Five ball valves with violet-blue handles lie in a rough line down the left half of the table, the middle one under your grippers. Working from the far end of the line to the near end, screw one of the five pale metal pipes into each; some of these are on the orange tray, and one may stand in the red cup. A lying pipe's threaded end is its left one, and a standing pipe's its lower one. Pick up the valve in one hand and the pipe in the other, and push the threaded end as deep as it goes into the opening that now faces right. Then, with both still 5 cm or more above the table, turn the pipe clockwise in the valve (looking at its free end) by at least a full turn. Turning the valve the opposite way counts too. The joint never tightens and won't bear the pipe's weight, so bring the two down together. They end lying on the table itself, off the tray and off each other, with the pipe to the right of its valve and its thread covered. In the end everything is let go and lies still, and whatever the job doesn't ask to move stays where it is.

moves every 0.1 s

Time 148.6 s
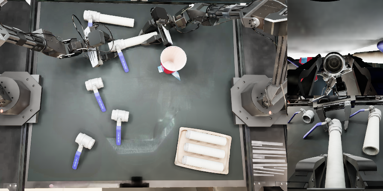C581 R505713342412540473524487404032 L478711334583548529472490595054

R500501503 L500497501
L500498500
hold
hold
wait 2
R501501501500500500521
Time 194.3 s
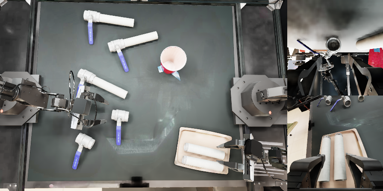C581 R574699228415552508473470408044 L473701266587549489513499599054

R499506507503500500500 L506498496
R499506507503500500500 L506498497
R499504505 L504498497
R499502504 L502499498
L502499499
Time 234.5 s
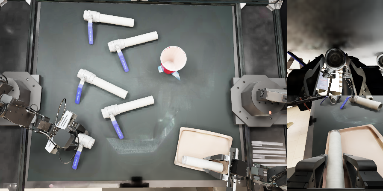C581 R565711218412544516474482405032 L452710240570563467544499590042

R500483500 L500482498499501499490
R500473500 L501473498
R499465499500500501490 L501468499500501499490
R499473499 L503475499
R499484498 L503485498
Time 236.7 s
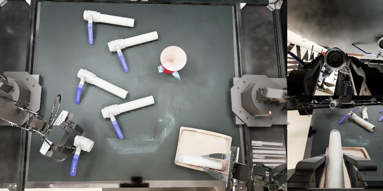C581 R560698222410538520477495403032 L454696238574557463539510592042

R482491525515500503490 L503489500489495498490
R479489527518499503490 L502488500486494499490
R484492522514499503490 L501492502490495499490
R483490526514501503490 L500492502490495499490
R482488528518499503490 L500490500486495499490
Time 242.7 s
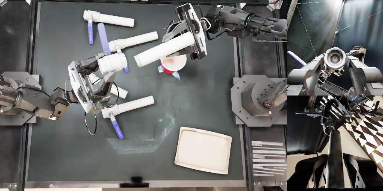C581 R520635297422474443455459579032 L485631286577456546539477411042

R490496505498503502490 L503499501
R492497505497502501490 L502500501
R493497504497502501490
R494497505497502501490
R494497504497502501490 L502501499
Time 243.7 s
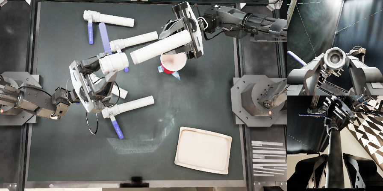C581 R518634298421473445457460581032 L486631286577455545539478411042

hold
hold
R497497497501500500490
R495494495
R493495494
R492498495
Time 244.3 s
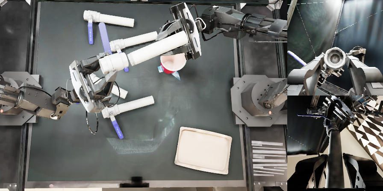C581 R516634297421473445457460581032 L486631286577455545539478411043

R493498497
R494498498
R497495498
R499492497
R501491497
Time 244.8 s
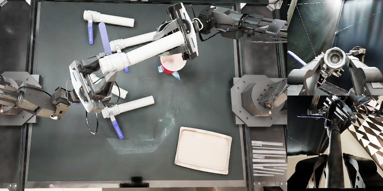C581 R514633297421473445457461581032 L486631286577455545539478411043

R501488496
R502488496
R502487495
R500493495501500503490 L500501500500500499490
R499498495500499504490 L500501500501500497490
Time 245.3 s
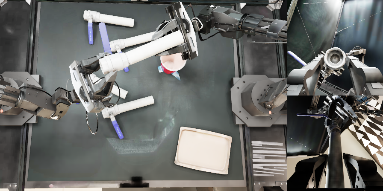C581 R513632297421473445457462582032 L486631286577455545539477411043

R499501496499499506490 L499501500502499495490
R499505496497499506490 L499502501502499494490
R499505497497500507490 L499502502502499494490
R499506497497500507490 L499502501503499494490
R499505499498500507490 L499502500503500494490
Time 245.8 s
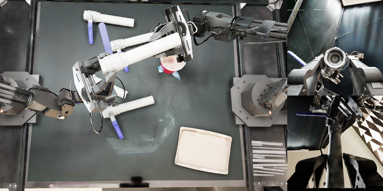C581 R512633296423465446460460583032 L486632286572447545538476411043

R498504500498500507490 L500503500502500495490
R498504500499500505490 L500502500501500497490
R498504499500500503490
R499501499
R499500498
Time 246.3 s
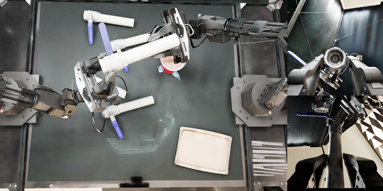C581 R511635297425459447463460584032 L486632287569443544537476410043

R499500498
R499500498
R499500498
R499500498
hold
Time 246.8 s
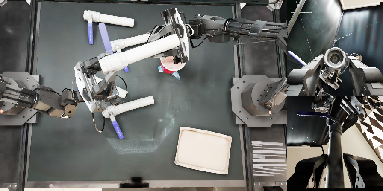C581 R511635297426459447463459584032 L486632287569443544537476410043

hold
R499498494496498498490 L499497493504499501490
R500496489493497497490 L497494486507499502490
R498493484486494493490 L496493478513496505490
R497492478482492490490 L495492471516495507490
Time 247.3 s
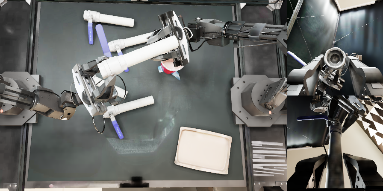C581 R510634295426457448460466585032 L486631284569441542540484410042

R496490475480491489490 L495491468518494508490
R497490476480491489490 L495491470518494509490
R497491478481492489490 L496494472518494510490
R498492479481493488490 L495496473518493510490
R498495480481493487490 L495497475518493510490
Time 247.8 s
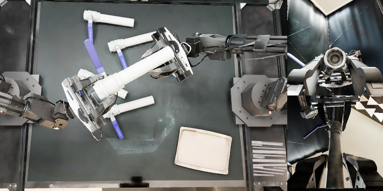C581 R508629283425455452445502584032 L484627271573440531550517415042

R498496480481493487490 L496500476518493511490
R498498482481493487490 L496501477517493512490
R499499484481493487490 L496504478517493513490
R499503484481494486490 L496507479517493513490
R499505485481494485490 L496509480517493513490
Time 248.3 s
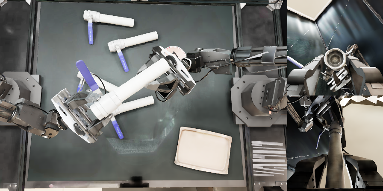C581 R506627274421457456441535572032 L483627261580445523552546428042

R500507486481495485490 L496511482517494514490
R500510487481495485490 L497513482517494514490
R500512488482495485490 L497516484517495514490
R500515488482495484490 L496518484517495514490
R500518489482496484490 L496521486517495515490
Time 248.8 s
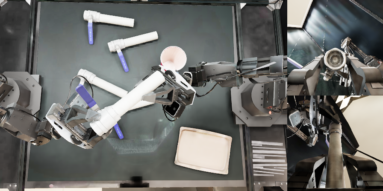C581 R504630267415465460447565555032 L482632253589457516545571446042

R501519489482497484490 L496523486517496515490
R501522489482497484490 L496525488517496515490
R501525490481497483490 L496527488517497515490
R501529491481498483490 L496529488517497515490
R500532490482498482490 L496531489517497515490
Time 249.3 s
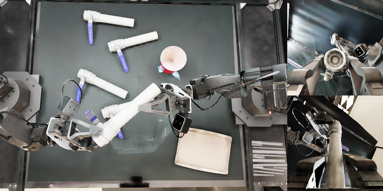C581 R503638262410475465462585536032 L481641247595472512531589465042

R500533490482499482490 L495534489518498515490
R501534490482499482490 L496536490518499516490
R501536490482500483490 L495538490518499516490
R501538489482500483490 L495539490518500516490
R500538489482500483490 L494538490518501516490
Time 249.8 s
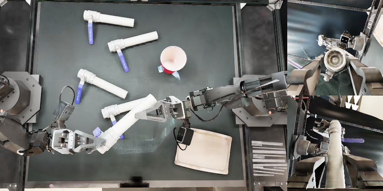C581 R501650257405490470487599509032 L479654242599493508508599489042

R500539489482501482490 L494537490518501516490
R499536489482501483490 L494536491518502515490
R498532489481502484490 L495534490518502515490
R498531489482503485490 L495532491518503514490
R498528489482503485490 L495530491517504514490
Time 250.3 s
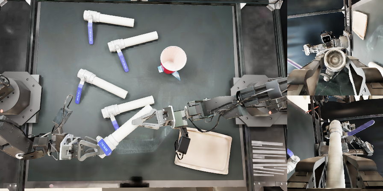C581 R499663252404506474511598483032 L477668238599514505486598514042

R498526488481504486490 L494529491517505514490
R498526488481504486490 L494527491517505513490
R499524488481505487490 L494525492518506513490
R499523488481506487490 L495524493518506512490
R500522488481506487490 L496523495517507512490
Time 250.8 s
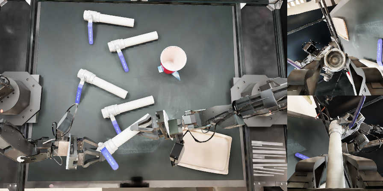C581 R498673248404520479528585456032 L475678234595532502470587539042

R499520489481507488490 L496521497517507512490
R500518489481508489490 L497518497517508511490
R501517489481508489490 L497518499518508510490
R501515491481509490490 L498516500518509510490
R501515491481509490490 L498514500517509509490
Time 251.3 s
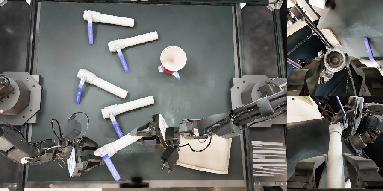C581 R498681243406532484533564430032 L474685232588547500464568564042

R501512491480510491490 L499512501517509509490
R502512491481510491490 L499510501517510508490
R502510492481511492490 L500509502517511507490
R503509492481511493490 L500508503517511506490
R503508492481511494490 L500507503517511506490
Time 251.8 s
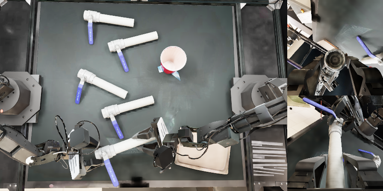C581 R499686240409539489527539412032 L473689232583556499470547583042

R503507492481512494490 L501506504517511505490
R503506492481512495490 L501505503517511504490
R502505493481512496490 L502505504517511504490
R502504494482512497490 L502503504516511503490
R501502495484511498490 L502503505514510502490
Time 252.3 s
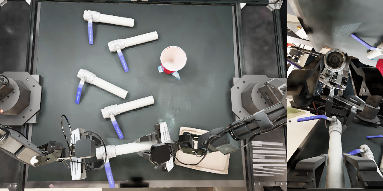C581 R501689236411544494510507401032 L474691232579562500486519597042

R500501497488508499490 L502501504511508501490
R500501497489507500490 L502501504510507501490
R500501497489508500490 L503500504511507501490
R500500497491507500490 L503500503510506500490
R499500498492505500490 L503500503508505500490
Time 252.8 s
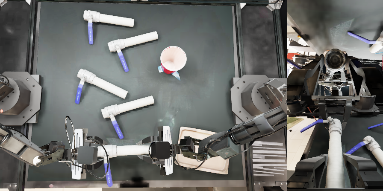C581 R502691234411546497499491400032 L475691232578563500496504600042

R499500501496503501490 L502499502505503500490
R498499502 L501498502503502500490
R498499503 L501498502
R498498503 L501497502
R498498503 L501498502
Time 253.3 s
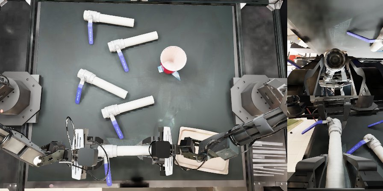C581 R503691233411546498496488401032 L475692232578563501499500600042

R498498503 L501498502
R498499503 L501498501
R499499503 L501498501
R499499503 L500498501
R499499503 L500498501
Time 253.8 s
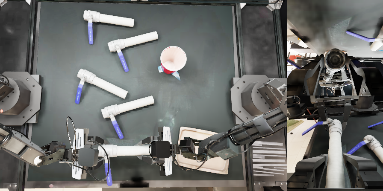C581 R502691233411545497497488401032 L476691232578563501499499600042

R499499502
R499499502
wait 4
R501515501 L499511497503501500490
R502529501501501502490 L497523495507501501490
R503530502 L498524497508501501490
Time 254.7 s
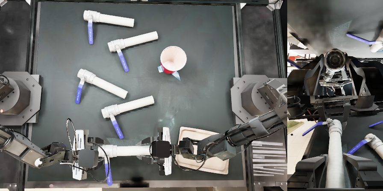C581 R502695233409542498497487401032 L475695232577563503499496600042

R503530502502501501490 L498527499506502501490
R503530500 L498527499503502501490
R502530501501501500490 L497528500503502501490
R501526503 L496526504504501501490
R502520503 L497521504504501501490
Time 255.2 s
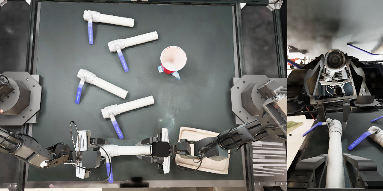C581 R502704232408540498497488401032 L475703231577563504499494600042

R501517502 L498518504503501501490
R501516502499501499490 L499517503
R500515502 L499516504
R500512503 L499513504
R500510504 L499512505
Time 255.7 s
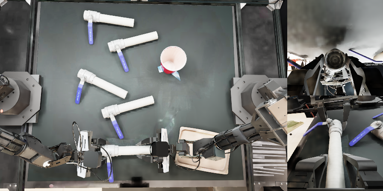C581 R502709232408540497497488401032 L475707231577563504501493600042

R500512504 L499512505
R499509504 L499510505
R499508504 L499509506
R500508504 L498509505
R500507504 L498508506
